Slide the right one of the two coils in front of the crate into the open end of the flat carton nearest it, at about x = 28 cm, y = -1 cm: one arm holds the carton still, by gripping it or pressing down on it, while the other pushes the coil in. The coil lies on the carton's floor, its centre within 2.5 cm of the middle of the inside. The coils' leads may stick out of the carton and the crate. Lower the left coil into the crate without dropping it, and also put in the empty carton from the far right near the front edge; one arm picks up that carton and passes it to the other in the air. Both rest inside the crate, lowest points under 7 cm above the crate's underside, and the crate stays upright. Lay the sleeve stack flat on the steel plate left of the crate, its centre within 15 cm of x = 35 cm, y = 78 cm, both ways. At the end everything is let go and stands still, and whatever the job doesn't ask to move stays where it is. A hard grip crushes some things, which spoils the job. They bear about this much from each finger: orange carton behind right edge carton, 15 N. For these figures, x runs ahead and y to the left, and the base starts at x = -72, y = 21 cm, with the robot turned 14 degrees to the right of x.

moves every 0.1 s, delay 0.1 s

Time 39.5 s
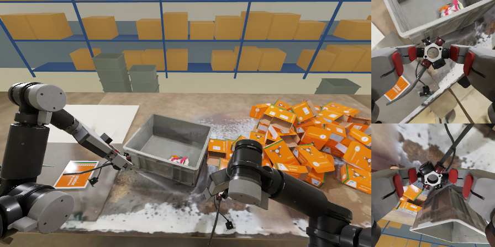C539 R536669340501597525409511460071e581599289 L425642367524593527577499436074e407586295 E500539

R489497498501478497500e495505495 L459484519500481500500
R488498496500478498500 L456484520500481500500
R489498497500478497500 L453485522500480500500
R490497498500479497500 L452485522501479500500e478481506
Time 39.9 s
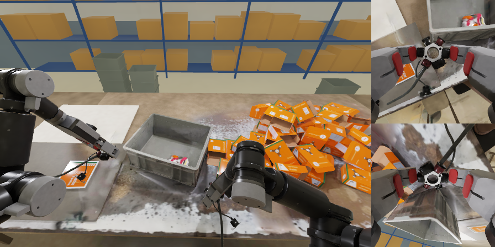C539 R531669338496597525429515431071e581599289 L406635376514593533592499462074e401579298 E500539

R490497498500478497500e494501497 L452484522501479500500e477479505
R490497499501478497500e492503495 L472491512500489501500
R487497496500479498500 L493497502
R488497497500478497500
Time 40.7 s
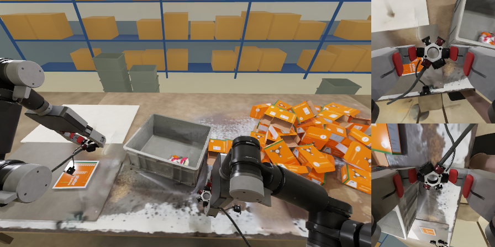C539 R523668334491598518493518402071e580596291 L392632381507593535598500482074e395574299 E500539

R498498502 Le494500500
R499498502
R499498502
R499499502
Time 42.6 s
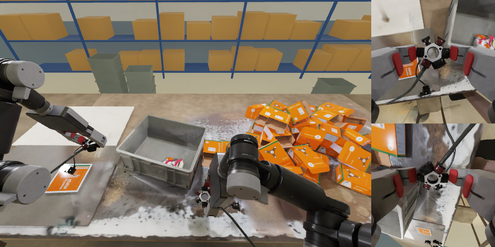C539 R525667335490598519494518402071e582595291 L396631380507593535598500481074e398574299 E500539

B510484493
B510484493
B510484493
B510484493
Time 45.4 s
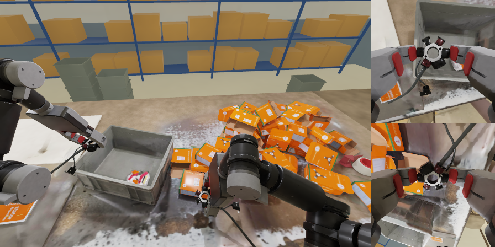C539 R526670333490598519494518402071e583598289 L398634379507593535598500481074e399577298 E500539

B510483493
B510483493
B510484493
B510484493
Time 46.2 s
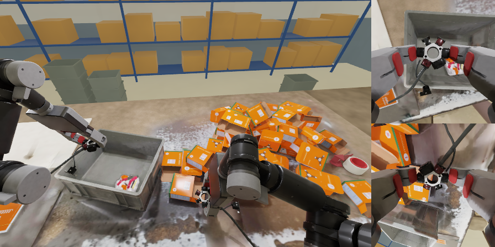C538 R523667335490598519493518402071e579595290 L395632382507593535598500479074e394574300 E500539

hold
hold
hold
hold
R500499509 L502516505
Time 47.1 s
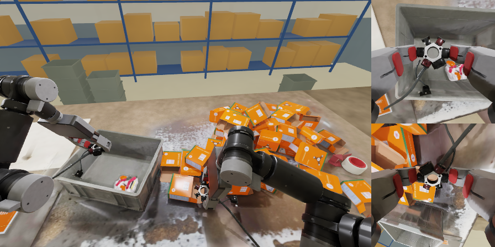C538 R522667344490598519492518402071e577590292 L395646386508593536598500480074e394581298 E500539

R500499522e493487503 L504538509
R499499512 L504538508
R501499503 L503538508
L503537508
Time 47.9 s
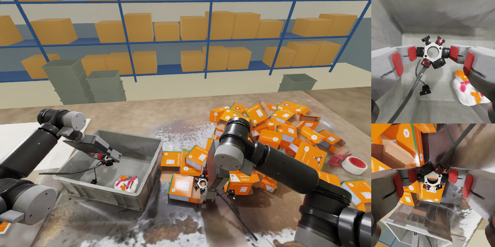C538 R521667349489598519492518402071e576587293 L398676393508593536598499479074e394585297 E500539

L500520500
L500518500
L500515500
L500514500
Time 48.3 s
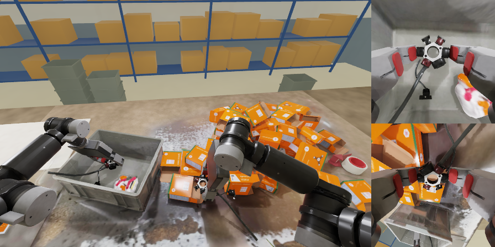C538 R521667349489598519492518402071e576587293 L398684394509593536598499479074e394586297 E500539

L500514499
L499507499500500501518
L500501500500500500518
L501499501500500500525
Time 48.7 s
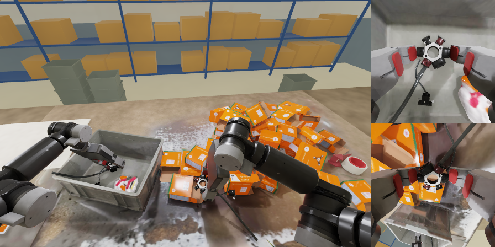C538 R521667349489598519492518402071e576587293 L398686394508593536598499479086e394586297 E500539

L499500500500500500517
L500487500500500500509
L500473500
L501465499
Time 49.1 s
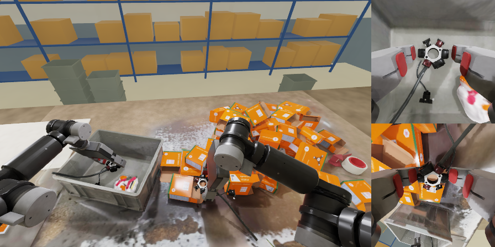C538 R521667349489598519492518402071e576587293 L398681394508593536598500479104e395586297 E500539

L501462497
L501455494
L501448491
L501446492
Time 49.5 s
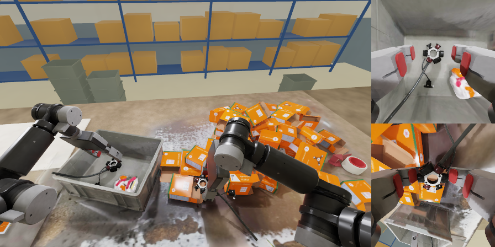C538 R521667349489598519492518402071e576587293 L397662391508593536598500479104e395584297 E500539

L501446492e496482507
L507451491501503501500
L513457490502506502500
L524467489504511504500
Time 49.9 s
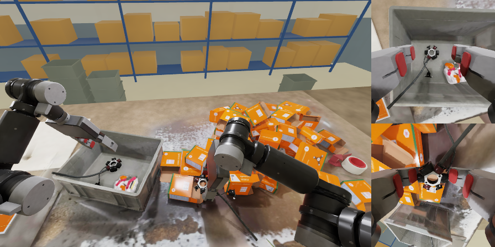C538 R521667349489598519492518402071e576587293 L400641386508593537597501476104e396581299 E500539

L533476489506515505500
L543487487507520507500
L550495485507523508500
L554498484507524508500
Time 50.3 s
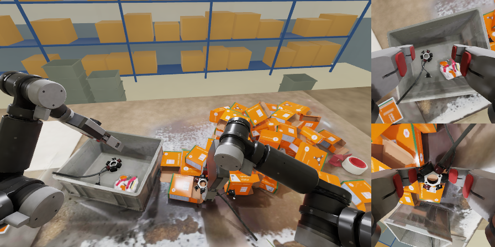C538 R522667349489598519492518402071e576587293 L418633381510590543585515450104e403586297 E500539

L554498485508525509500
L554498485508525509500
L553498484508524509500
L553498484508524509500
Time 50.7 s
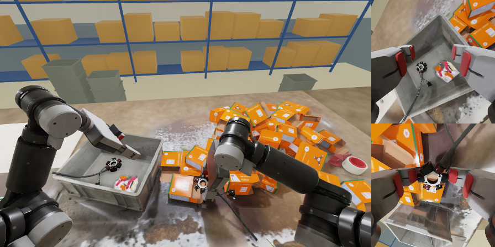C538 R522667349489598519492518402071e576587293 L438632375515586549562531428104e409592294 E500539

L553498484508525509500
L551501485508525509500e500506498
L550505485508524509500e498505498
L544514486510523510500
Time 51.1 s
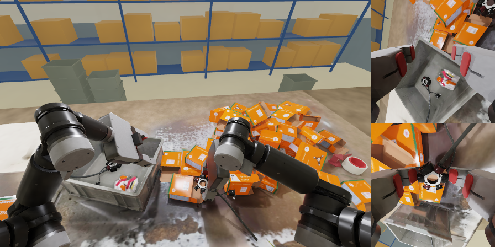C538 R522667349489598519492518402071e576587293 L463632368523582553522549416104e411597291 E500539

L542522488511523510500
L537533488511523511500
L533540489512522511500
L531544489512522511500e494531472
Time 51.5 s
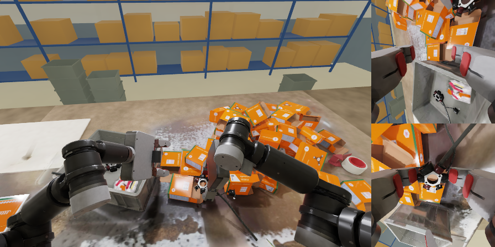C538 R522667349489598519492518402071e576587293 L481644364531575558485565425104e408605285 E500539

L530547489512522512500e500533465
L517528492506511506500
L502508496
hold
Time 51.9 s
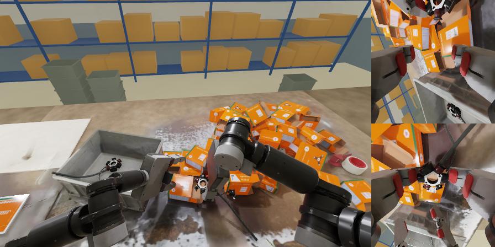C538 R522667349489598519492518402071e576587293 L489656360535572560463569438104e407614277 E500539

hold
hold
R499505499 L500508501500501500486
R498511499501501499500 L500515502500501500486
R498513499 L499518502500500501479e507511483
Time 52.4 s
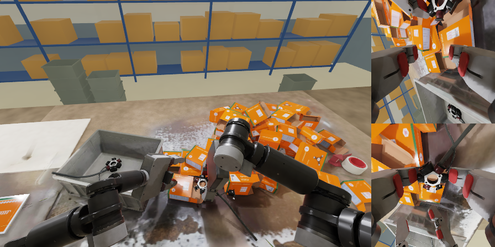C538 R521669349490598520492519402071e576588293 L489659361536572560464569438086e407615275 E500539

R498513499 L499517502500500501483e511513479
R499512499 L500518501499499499484
R499512499 L499517502500500500482
R499512499 L499516501
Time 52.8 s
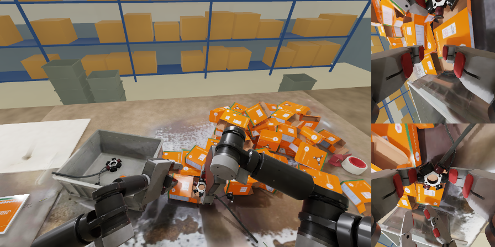C538 R520675349490598520492519402071e575590291 L489666362535572560463569438049e409619269 E500539

R499511499 L499515500e512509480
R499511500 L499514498500499500505e516510476
R500511500 L500513496
R500505499500500500515 L499511496
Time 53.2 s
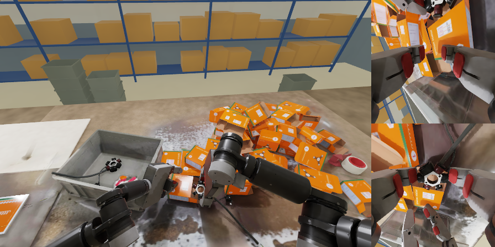C538 R519680348490598520491519402071e575592290 L488671362535571561463570439050e411621263 E500539

R500500498500501500515 L499510495e507505484
R499499498500500500516e495503496 L499506496e511504484
R499500498500500500511e496503496 L500503498
R500492496499501501511 L500500499
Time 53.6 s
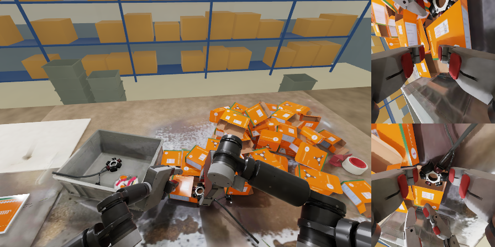C538 R519680348490597520491520402090e575593290 L489673361535571561463570439046e414623259 E500539

R502483497499500500508
R501481499498505504507 Le507500494
R501481499497511508505 Le508500493
R502483499495516511500
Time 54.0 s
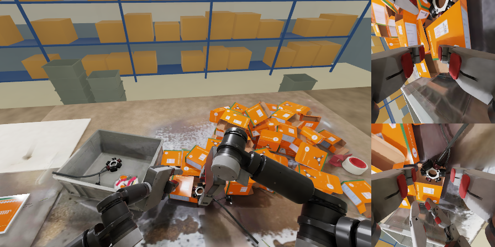C538 R519672347485597519482516403100e576593290 L489673361535571561463570439046e415623258 E500539

R502485498493519513500
R502488498493519513500
R502491498494519513500e521513497
R502493498494520514505e523517494
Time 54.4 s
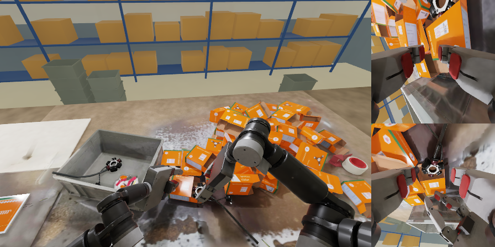C538 R520666346471594515452499412100e582598288 L489673361535571561463570439046e416623257 E500539

R503494498493520515505
R503497497492522516500
R503499496492523516500
R502501495492522515500
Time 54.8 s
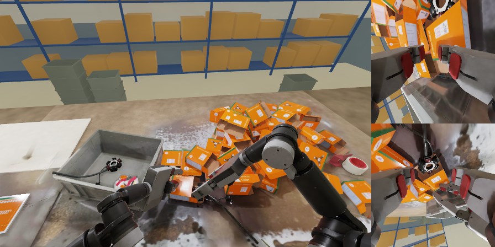C538 R520664345454587518429476434105e588607281 L489673361535571561463570439046e416623257 E500539

R502502496493521515500
R502502496493521515500
R502502495492521515500 Le504500497
R502502497496511508500 Le504500497
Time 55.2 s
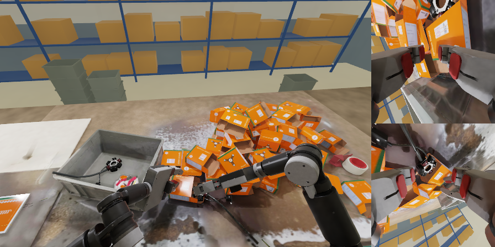C538 R522665344442578526420453463105e589616270 L489673361535571561463570439046e416623257 E500539

R500501498e505503496
Re505500501
hold
hold
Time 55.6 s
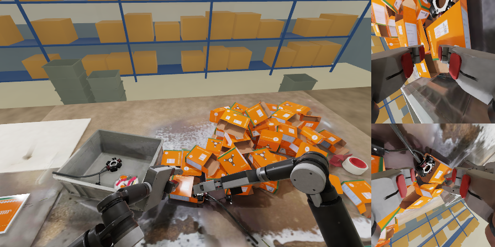C538 R522665344442577527420451465105e590619265 L489673361535571561463570439046e417623256 E500539

hold
R502510497500500501500
R504520495500500503500
R500517496501501503500
R496511497501501502500
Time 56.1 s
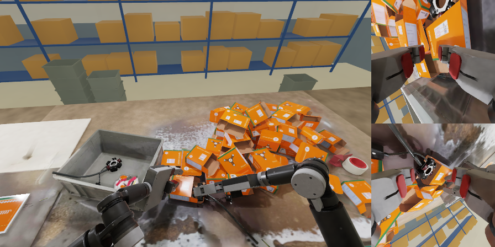C538 R522670342439575528421449465105e591621262 L489673361535571561463570439046e417623256 E500539

R491505499500500503500
R489502501501500503500
R489501502501500502500
R488501501501500502500
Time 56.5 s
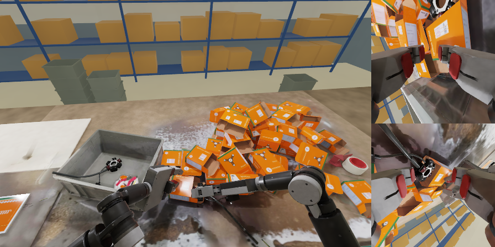C538 R518672343437572529423446465105e590622259 L489673361535571561463570439046e417623256 E500539

R489501504501500503500
R489501504
R489501505501500502500
R489500506
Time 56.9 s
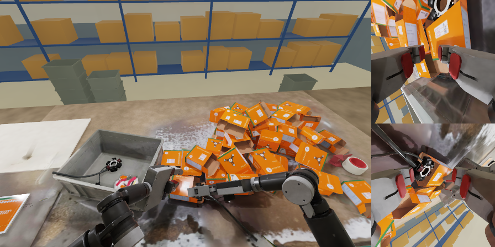C538 R514672346435569531425445464106e589623258 L489673361535571561463570439046e417623256 E500539

R488501504501500503500
R489501504502500504500e505501498
R489503502502500505500e508503494
R491506502502500506500
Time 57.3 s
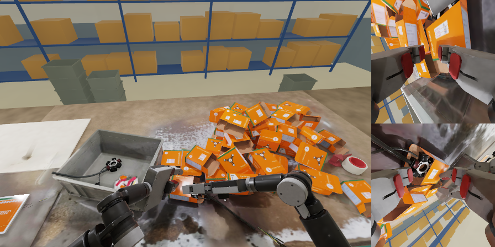C538 R508672348430564532428441462106e589623257 L489673361535571561463570439046e417623256 E500539

R491505501502500507500
R491505500502500507500
R491505500502500506500
R491504499502500505500
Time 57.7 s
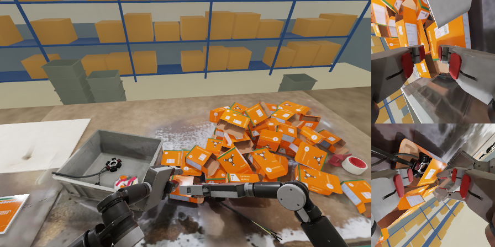C538 R504674348424555535435436459106e591624253 L489673361535571561463570439046e417623256 E500539

R491502499502500504500
R491502499
R491501499500500501500
R491500500
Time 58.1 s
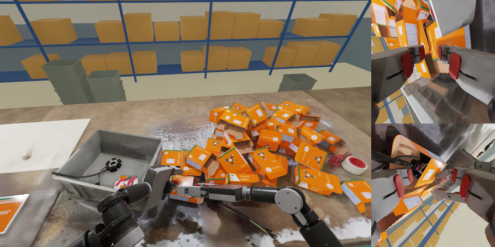C538 R501675349422552536437436457106e590625252 L489673361535571561463570439046e417623257 E500539

R491500500500501501500
R491500499
R495500499
R498500499e504500502
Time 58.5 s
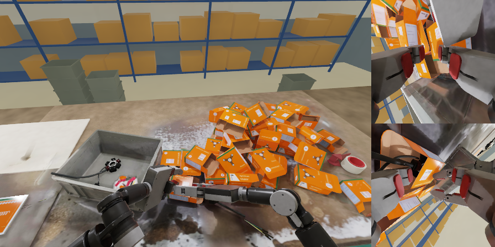C538 R498675349422551537437435457106e589625251 L489673361535571561463570439047e417623256 E500539

hold
hold
hold
hold
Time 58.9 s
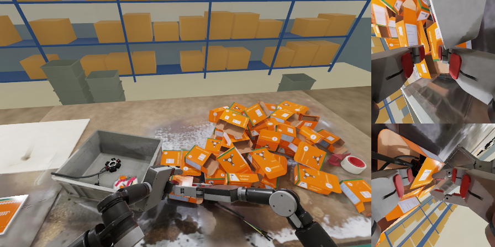C538 R497675349422551537437435457106e589625252 L489673361535571561463570439047e417623256 E500539

R498500499499499502500
R496500499
R497501499500500502500
R496500498
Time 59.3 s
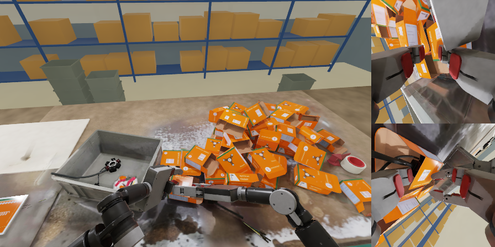C538 R496675349421549537439434456106e590625252 L489673361535571561463570439046e417623256 E500539

R498501498
hold
hold
hold
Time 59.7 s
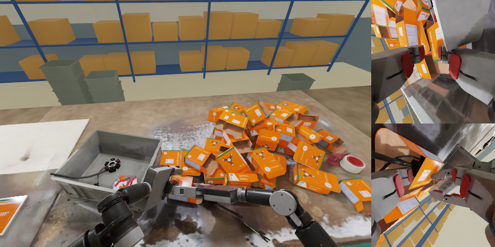C538 R496675349421548537439434456106e590625252 L489673361535571561463570439046e417623256 E500539

R509498499498500498500
R519496499497500496500
R523490499497500493500
R524485498496500491500
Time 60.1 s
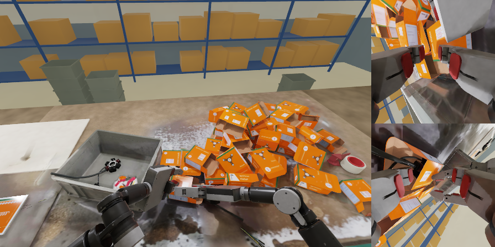C538 R502674347423555533436435460106e591624255 L489673361535571561463570439046e417623257 E500539

R524475496495500487500 L500488500
R525469494493501484500 L500476500
R528465493493504486500 L501469499501501499505
R530466489493506488500 L501465497502502498506
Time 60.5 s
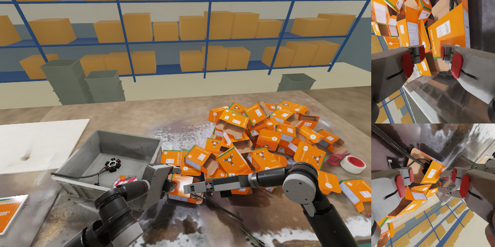C538 R514663343438574528422446469106e589619265 L487667360534572560464569438056e417622257 E500539

R533468486493508489500 L502464491504503496518
R535470486493510490500 L504463486507505494520
R539475489494511493500 L504467481508506493522
R542479492495511495500e504487516 L504472479508506492518
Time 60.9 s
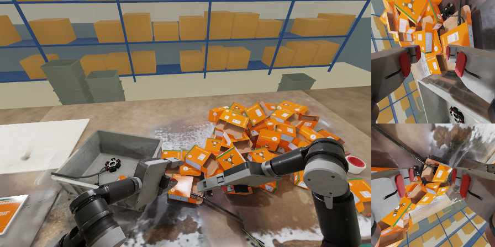C538 R530651336454585526411456487106e586613274 L489651355545563563466578447083e414624253 E500539

R547486497496512498500e511493511 L504481477509507491516
R553492500497512499500 L504488475509507491510e476511450
R553495500497513500500 L503498471510508491508e468507439
R552495502498513501500 L504504468511508489505
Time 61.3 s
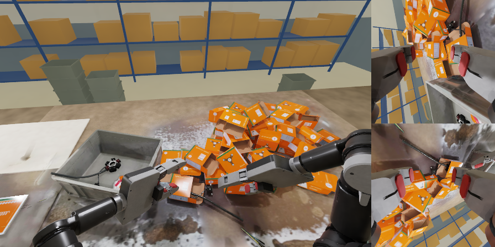C538 R552647335461588529410458507106e587609279 L493642345561543566474590465104e401628235 E500539

R552495501498513501500 L503513466511509489500
R549495501497513502500 L504517466512510488500
R550495501497513502500e517491510 L501520469511508490500
R554495501498514501500 L501520471510507491500
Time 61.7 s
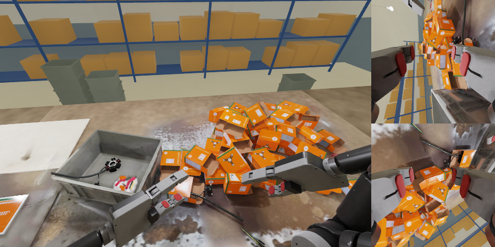C538 R572646335465588532413457524106e586606281 L496645332575521563486598483105e384626219 E500539

R554496501498513501500 L503516472511508490500
R554497501497513501500 L503516474511508490500
R554497501497513501500 L501510487506504495500
R554497500498512501500 L500504498
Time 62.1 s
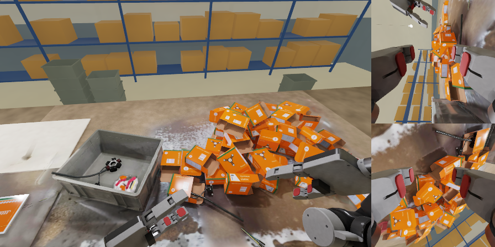C538 R599644334471589535422457545106e600603283 L497653320584501555500600499105e378624220 E500539

R554498499499513501500
R554499499499513501500
R555500498498512501493
R554501497498512501493
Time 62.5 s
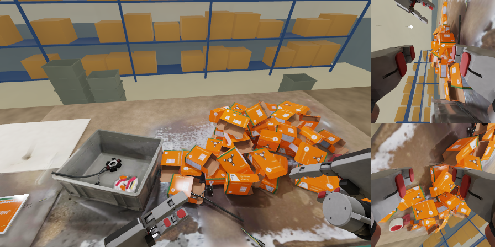C538 R622644333476590537432457560097e613600283 L497653320583501555500600499105e378624221 E500539

R554502496499512501500
R555503496499512502500
R554504496499512502492
R554504495500512502492
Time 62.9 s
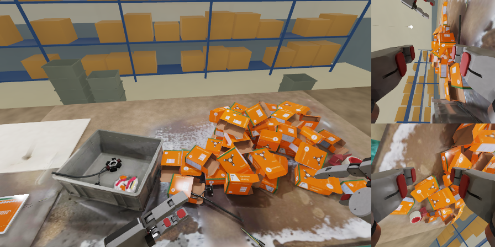C538 R645646332481589540445456571086e626597279 L497653320583501555500600500105e377624221 E500539

R554504495500512502500
R554504495499512502495
R554503495499512502490
R554503495499512502500
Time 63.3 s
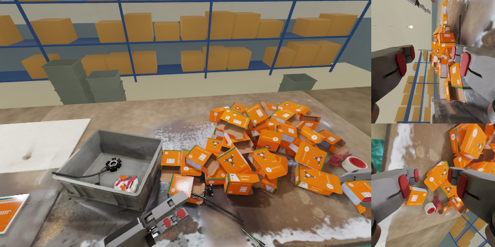C538 R669648330485589543461455580078e638592273 L497653320583501555500600500105e377624221 E500539

R554504495500512502500
R553504495500512502496
R553504495499512502490
R553503494499511502500
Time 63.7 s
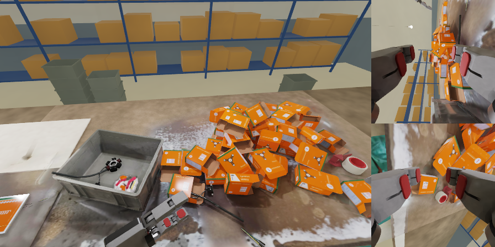C538 R692650329490589545477454586068e649580267 L497653320584501555500600500105e377624221 E500539

R553504494499511503500
R551503495500512502500
R530500493500508501500e514456488
R509499494
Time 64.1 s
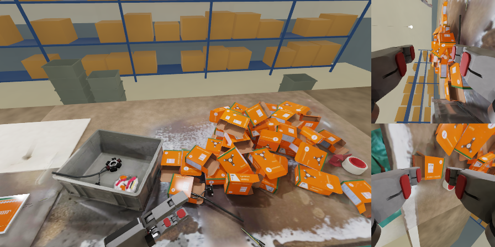C538 R711651327495588546491453588070e658563261 L497653320584501555500600500105e377624221 E500539

hold
hold
Re501505498
Re501505498
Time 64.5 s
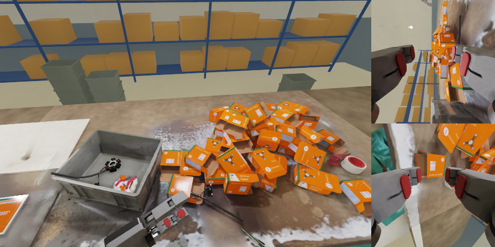C538 R711651328495588547491453588071e659559261 L497653320584501555500600500105e377624221 E500539

R502501498
hold
hold
hold
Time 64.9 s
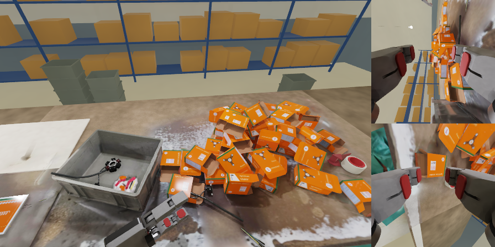C538 R711651327495589546491454588071e659559260 L497653320584501555500600500105e377624221 E500539

hold
hold
hold
hold
